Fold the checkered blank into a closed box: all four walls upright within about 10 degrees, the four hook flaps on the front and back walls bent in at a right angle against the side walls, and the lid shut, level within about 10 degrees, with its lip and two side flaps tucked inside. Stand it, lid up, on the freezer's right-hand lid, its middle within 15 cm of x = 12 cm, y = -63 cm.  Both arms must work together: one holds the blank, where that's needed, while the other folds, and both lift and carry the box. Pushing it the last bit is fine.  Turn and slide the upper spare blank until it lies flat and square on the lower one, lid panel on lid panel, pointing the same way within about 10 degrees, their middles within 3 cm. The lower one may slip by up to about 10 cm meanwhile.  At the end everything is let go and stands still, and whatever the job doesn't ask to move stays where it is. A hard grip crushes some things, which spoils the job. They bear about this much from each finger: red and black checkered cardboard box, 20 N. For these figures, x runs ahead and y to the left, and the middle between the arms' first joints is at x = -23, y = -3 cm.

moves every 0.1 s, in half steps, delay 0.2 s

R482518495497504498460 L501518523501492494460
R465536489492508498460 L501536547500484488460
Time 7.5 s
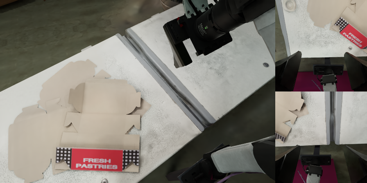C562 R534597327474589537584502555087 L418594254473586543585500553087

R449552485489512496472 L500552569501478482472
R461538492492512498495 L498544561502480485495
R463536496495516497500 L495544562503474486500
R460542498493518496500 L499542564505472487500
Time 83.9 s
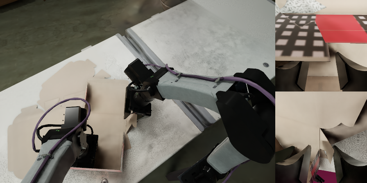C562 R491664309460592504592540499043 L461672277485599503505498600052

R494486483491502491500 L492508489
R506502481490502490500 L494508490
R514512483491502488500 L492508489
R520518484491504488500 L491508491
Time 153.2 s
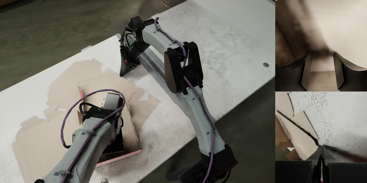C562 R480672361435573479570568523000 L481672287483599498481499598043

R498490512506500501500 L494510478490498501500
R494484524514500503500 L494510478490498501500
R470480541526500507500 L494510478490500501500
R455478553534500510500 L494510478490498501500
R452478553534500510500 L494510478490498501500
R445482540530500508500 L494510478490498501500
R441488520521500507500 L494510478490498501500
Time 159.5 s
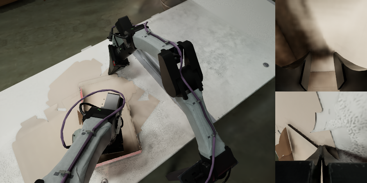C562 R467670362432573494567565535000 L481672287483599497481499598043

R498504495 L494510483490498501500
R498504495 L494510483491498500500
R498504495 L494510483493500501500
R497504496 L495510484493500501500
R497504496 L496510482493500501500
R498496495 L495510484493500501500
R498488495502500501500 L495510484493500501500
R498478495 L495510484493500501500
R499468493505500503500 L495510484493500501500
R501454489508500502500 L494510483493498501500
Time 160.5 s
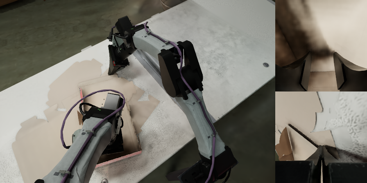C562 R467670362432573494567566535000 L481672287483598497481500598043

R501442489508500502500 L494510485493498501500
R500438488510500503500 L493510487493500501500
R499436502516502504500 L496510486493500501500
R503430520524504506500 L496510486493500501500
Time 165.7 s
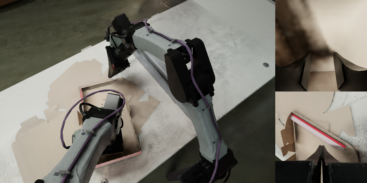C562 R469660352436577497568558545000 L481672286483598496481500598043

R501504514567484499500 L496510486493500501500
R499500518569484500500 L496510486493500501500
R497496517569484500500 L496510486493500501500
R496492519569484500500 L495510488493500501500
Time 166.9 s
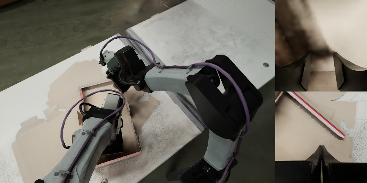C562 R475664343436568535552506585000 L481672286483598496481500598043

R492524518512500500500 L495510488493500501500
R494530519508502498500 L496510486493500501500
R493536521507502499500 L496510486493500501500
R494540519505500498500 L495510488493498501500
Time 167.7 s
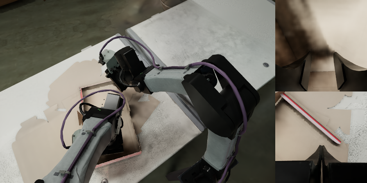C562 R474664345434564538552503585000 L481672286483598496481500598043

R499530513 L496510486493500501500
R499526511 L496510486493500501500
R498512508 L496510486493500501500
R496500507 L496510486493500501500
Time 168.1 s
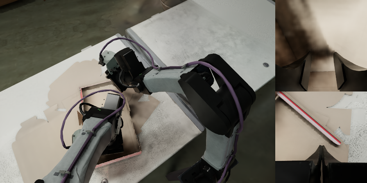C562 R474667346435565539552502585000 L481672286483598496481500598043

R495496504 L493510487493498501500
R497498501 L493510487493498501500
L496510486493500501500
L496510486493500501500
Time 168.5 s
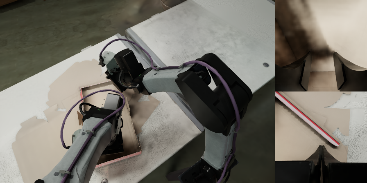C562 R474668347435565540553500585000 L481672286483598496481500598043

L496510486493500501500
R496500507 L495510488493498501500
R493500512 L496510486493500501500
R493498517 L495510488493500501500
R493490521 L494510485493500501500
R495486522 L495510488493498501500
R496488519 L496510486493500501500
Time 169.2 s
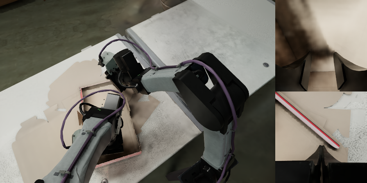C562 R473669348435565540553500585000 L481672286483598496481500598043

R498492515 L496510486493500501500
R501494514 L495510488493500501500
R505496512 L493510487493498501500
R507498508 L495510488493498501500
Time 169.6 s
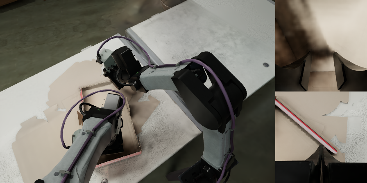C562 R471667350434563541552499585000 L481672286483598496481500598043

R510500503 L496510486493500501500
R510502503 L496510486493500501500
R510500503 L496510486493500501500
R508500502 L495510488493498501500
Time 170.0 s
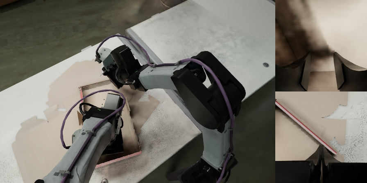C562 R470667351434563541552498585000 L481672286483598496481500598043

R506502501 L495510488493498501500
L493510487493498501500
L496510486493500501500
R495500497 L496510486493500501500
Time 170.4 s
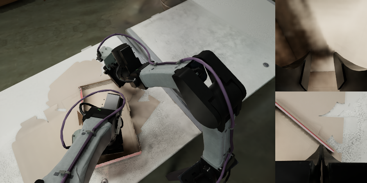C562 R472667352436565541553499585000 L481672286483598496481500598043

R497498498 L496510486493500501500
R497498498 L495510488493498501500
L495510488493498501500
L495510488493500501500
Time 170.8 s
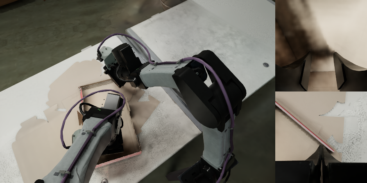C562 R472667352435565540553500585000 L481672286483598496481500598043

L496510486493500501500
R500490496 L496510486493500501500
R500482491 L496510486493498501500
R501472498485504503500 L493510487493498501500
R503460506470510504500 L493510487493498501500
R500454516458516506500 L496510486493500501500
R509468517450520504500 L496510486493500501500
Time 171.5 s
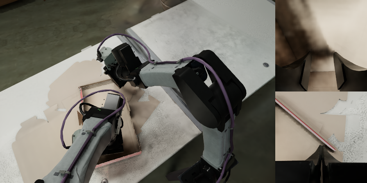C562 R472666351436567538552502585000 L481672286483598496481500598043

R518506505438520500500 L496510486493500501500
R524536495431520496500 L495510488493498501500
R524542493429520497500 L496510486493500501500
R522536494430520498500 L495510488493500501500
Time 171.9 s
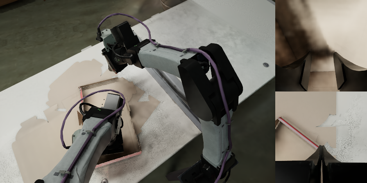C562 R470657359435569532558519579000 L481672286483598496481500598043

R519528495432520499500 L495510488493498501500
R517524491434520500500 L493510487493498501500
R516532479434518500500 L496510486493500501500
R517538470434518500500 L496510486493500501500
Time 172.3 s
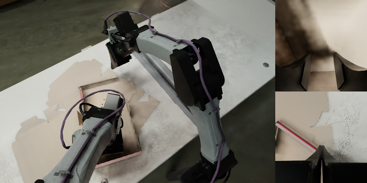C562 R471661364437576517565539565000 L481672286483598496481500598043

R515540465435518498500 L496510486493500501500
R514538467436518499500 L493510487493498501500
R511526467450514499500 L495510488493498501500
R511520467464510498500 L496510486493500501500
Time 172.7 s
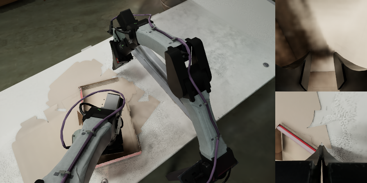C562 R472665365437578503569554548000 L481672286483598496481500598043

R510516469474506497500 L496510486493500501500
R506518473482504499500 L496510486493500501500
R505520478485504498500 L495510488493498501500
R506526476485504498500 L496510486493500501500
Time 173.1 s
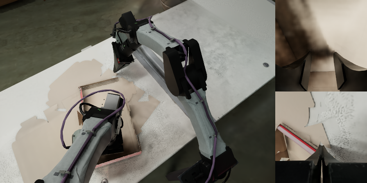C562 R473668364437577496570560539000 L481672286483598496481500598043

R509530475486504497500 L495510488493498501500
R508528477486504497500 L495510488493498501500
R504520484489504499500 L493510487493498501500
R502514488491504500500 L496510486493500501500
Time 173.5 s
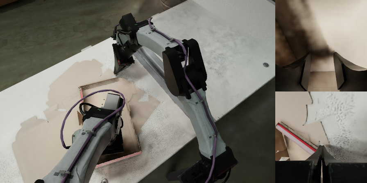C562 R474669362437578494571560537000 L481672286483598496481500598043

R502514488491504500500 L496510486493500501500
R502514488491504500500 L496510486493500501500
R502514488491504500500 L493510487493498501500
R501510489493502501500 L493510487493498501500
R501506494 L496510486493500501500
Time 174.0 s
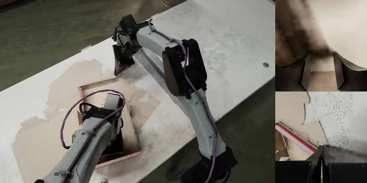C562 R474670361438578493571560535000 L481672286483598496481500598043

L496510486493500501500
L496510486493500501500
L496510486493500501500
L496510486493500501500
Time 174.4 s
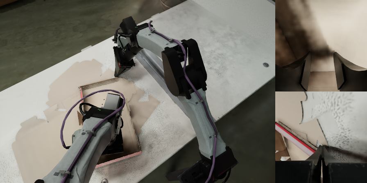C562 R474671360437577492571561533000 L481672286483598496481500598043

L495510488493498501500
R503500495 L493510487493498501500
R504500489 L493510487493498501500
R505500491 L496510486493500501500
R507500488503500495500 L496510486493500501500
R511500485502500492500 L496510486493500501500
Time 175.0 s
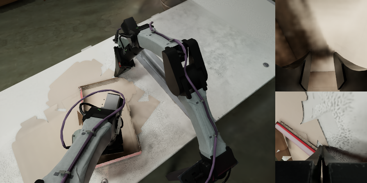C562 R474671360435575491570564532000 L481672286483598496481500598043

R511500485502500492500 L496510486493500501500
R510500490503500490500 L496510486493500501500
R510500490501500489500 L495510488493498501500
R510500490501500489500 L495510488493498501500
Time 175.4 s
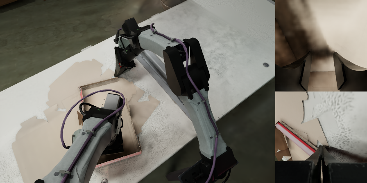C562 R474671360434574492569565532000 L481672286483598496481500598043

R510500490501500489500 L495510488493500501500
R510500490501500489500 L496510486493500501500
R509500491501498489500 L496510486493500501500
R507500492500498491500 L495510488493498501500
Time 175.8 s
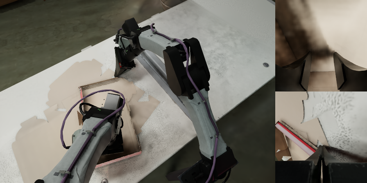C562 R474671360434575492569565532000 L481672286483598496481500598043

R507500492499498493500 L493510487493498501500
R506500494 L493510487493500501500
R505500496 L496510486493500501500
L496510486493500501500
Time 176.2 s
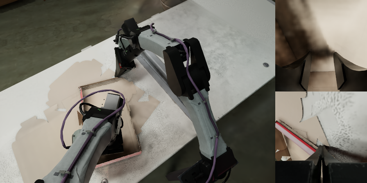C562 R475671359436576493571563532000 L481672286483598496481500598043

L496510486493500501500
L496510486493500501500
L496510486493500501500
L495510488493500501500
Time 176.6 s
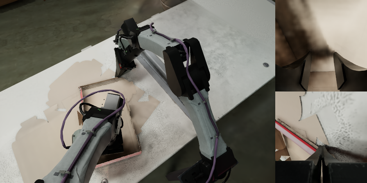C562 R475671359437577492571562533000 L481672286483598496481500598043

L493510487493498501500
L495510488493498501500
L496510486493500501500
R501498498 L496510486493500501500
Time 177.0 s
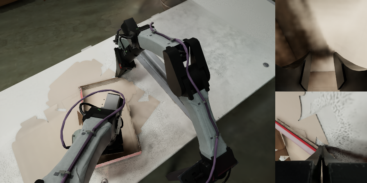C562 R475671359438578493572561534000 L481672286483598496481500598043

R500498496 L496510486493500501500
R499496493 L495510488493498501500
R500494491 L495510488493498501500
R502486492501502503500 L495510488493500501500
R502480492 L495510488493500501500
R501470489503500504500 L496510486493500501500
R500458488503500504500 L495510488493500501500
R499446486504500505500 L495510488493500501500
R497436485505500507500 L495510488493498501500
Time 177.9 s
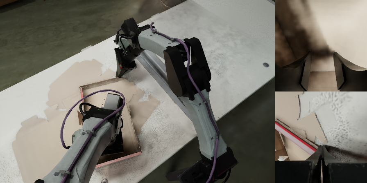C562 R476671359439579494573560534000 L481672286483598496481501598043

R496432482504500509500 L495510488
R495436481504498509500 L495510488
R492444482502498508500 L495510488
R488450489504498509500 L497510489
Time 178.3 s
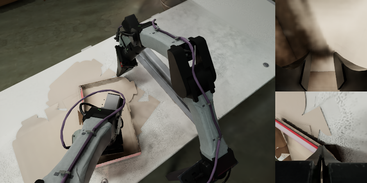C562 R477666357439579496573558535000 L481672286483598496481501598043

R490456510501498510500 L497510489
R490458531500500509500 L495510488
R516458545497500514500 L495510488
R541478546490498517500 L495510488
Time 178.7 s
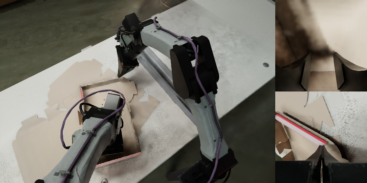C562 R479662355441580493574558534000 L481672286483598496481501598043

R575502535478498515500 L495510488
R560510524480498516500 L495510488
R555508501482496515500 L495510488
R552502481483494514500 L497510489
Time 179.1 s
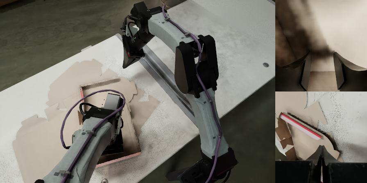C562 R487658363438578492573561531000 L481672286483598496481501598043

R555502476486494513500 L495510488
R542500478489496512500 L495510488
R535498474490500513500 L495510488
R521490471495500513500 L497510489
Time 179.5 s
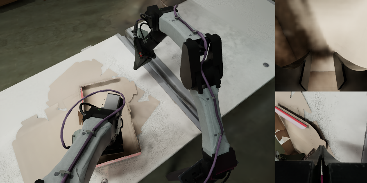C562 R497661361439578484573563527000 L481672286483598496481501598043

R510482466499500513500 L495510488
R497468489507500516500 L495510488
R488466500513502518500 L495510488
R485470506515502518500 L495510488
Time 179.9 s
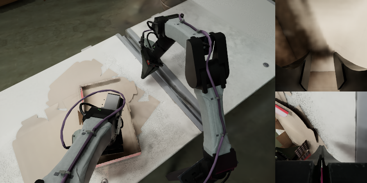C562 R504665353442577475575563520000 L481672286483598496481501598043

R486476501513502518500 L495510488
R483478506514504517500 L497510489
R481478510515504518500 L497510489
R479476509515504518500 L495510488
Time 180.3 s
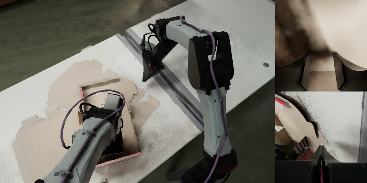C562 R505665349442577473575564520000 L481672286483598496481501598043

R478476511514504517500 L495510488
R477474512514504517500 L495510488
R477474517514504517500 L495510488
R478472520514504517500 L495510488
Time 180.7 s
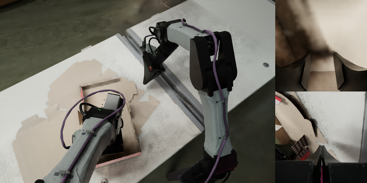C562 R506666347442577474575564520000 L481672286483598496481501598043

R478472522514504517500 L497510489
R478472522514504517500 L497510489
R478470520514504517500 L495510488
R480474519512504516500 L495510488
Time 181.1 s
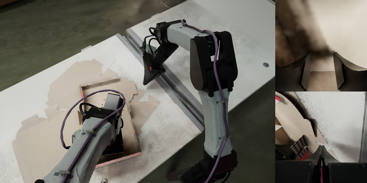C562 R506666347441577474574564520000 L481672286483598496481501598043

R485482515508504511500 L495510488
R490494510503504506500 L495510488
R496504503 L495510488
R500504500 L495510488
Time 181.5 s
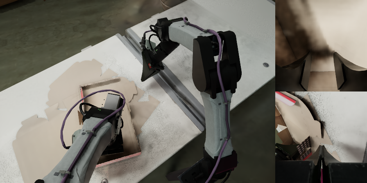C562 R504662349436574479570567524000 L481672286483598496481501598043

L497510489
L497510489
L495510488
R495514504 L495510488
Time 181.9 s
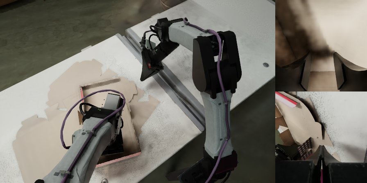C562 R503662349435573480570568523000 L481672286483598496481501598043

R491524509 L495510488
R489534512 L495510488
R488540514498502499500 L495510488
R486544513 L495510488
R484548507 L497510489
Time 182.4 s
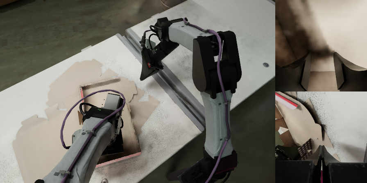C562 R503662350435573481570568523000 L481672286483598496481501598043

R483546502 L495510488
R486540501 L495510488
R485540498 L495510488
R487544495495500497500 L497510489
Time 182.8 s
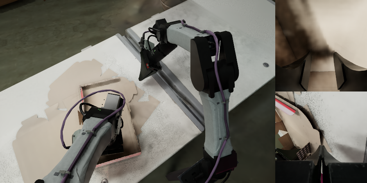C562 R501665352434573482570568523000 L481672286483598496481501598043

R490546494493500496500 L497510489
R493544492493500496500 L495510488
R498542492493500496500 L495510488
R500540491491498495500 L495510488
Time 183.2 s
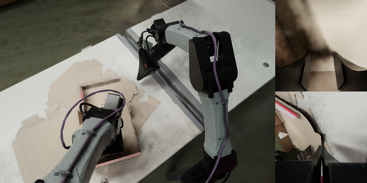C562 R499666352434573484569568524000 L481672286483598496481501598043

R500538491491498495500 L497510489
R500536491491498495500 L495510488
R498528495495498497500 L495510488
R499514497 L495510488
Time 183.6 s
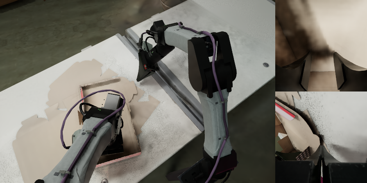C562 R499668352434573482570568522000 L481672286483598496481501598043

L497510489
L495510488
L495510488
L495510488
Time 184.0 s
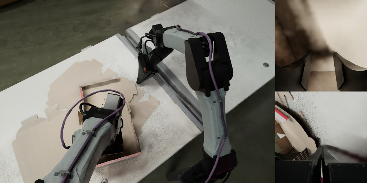C562 R499671351435573480570568521000 L481672286483598496481501598043

L495510488
L495510488
L495510488
R493500501 L497510489
R488500498 L497510489
R483500497 L495510488
R486498497 L495510488
R486498497 L495510488
R488498498 L497510489
R486498497 L495510488
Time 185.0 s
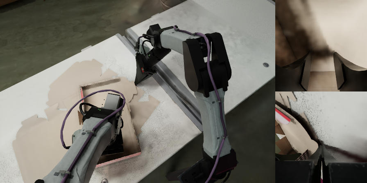C562 R497671350435573480569568523000 L481672286483598496481501598043

R490500497 L495510488
R495498497 L495510488
R495498497 L497510489
R495498497 L497510489
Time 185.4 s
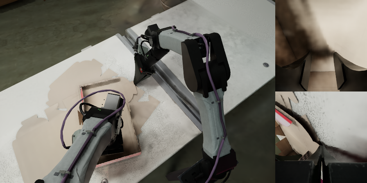C562 R495671350435574481570568523000 L481672286483598496481501598043

R495498497 L495510488
R495498497 L495510488
R495498497 L495510488
R496496495 L497510489
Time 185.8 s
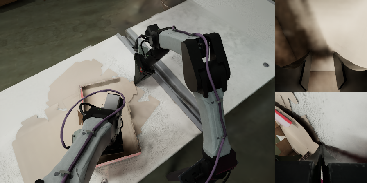C562 R495671350435574481570567523000 L481672286483598496481501598043

R496498495 L495510488
R497498496 L495510488
R498498495 L497510489
R500498496 L497510489
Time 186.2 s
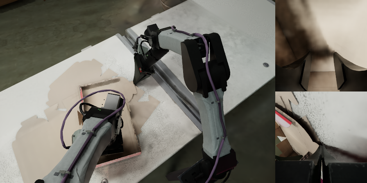C562 R495671350435574481571567522000 L480672286482598496481501598043

R500496496 L497510489
R499494497 L497510489
R499494497 L497510489
R499494497 L497510489
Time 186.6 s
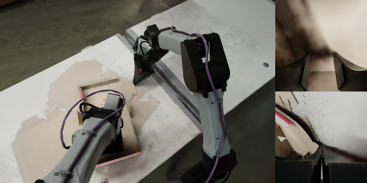C562 R495671350435574481571567522000 L480672286482598496481501598043

R501494498 L497510489
R501494498 L497510489
R501494498 L497510489
R501496498 L497510489
R499496497 L497510489
R501496498 L497510489
R501496498 L497510489
R499496497 L497510489
R501496498 L497510489
R500490500 L497510489
R500486500 L497510489
R498478499 L497510489
R497470498 L497510489
R490460497 L497510489
R483450497 L497510489
R473446494 L497510489
R466446495 L497510489
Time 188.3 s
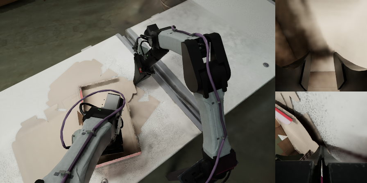C562 R495669349436574480571567521000 L480672286482598496481501598043

R460448498 L497510489
R460452503 L497510489
R468460508503506499500 L497510489
R470468508504506500500 L497510489
